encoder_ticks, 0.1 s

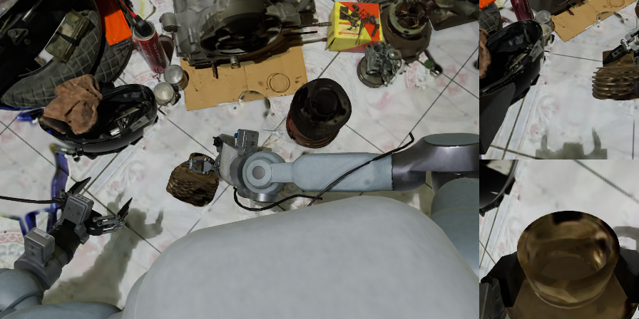R joints -36 61 -57 95 112 7 35, 300 95 89, 29 51 -81, -16 -81 -56, 69. L joints 92 16 20 -124 -53 -32 -17, 254 276 283, 61 -46 -64, -60 -80 0, 101. Camera 107 22 1186, 17 -3 -99, -20 -98 0
1640,2741,1400,3132,3321,2123,2447,69,3092,2234,2279,635,1444,1684,1852,101

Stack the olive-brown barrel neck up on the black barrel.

1666,2753,1358,3152,3238,2123,2484,28,3092,2234,2279,635,1444,1684,1852,101
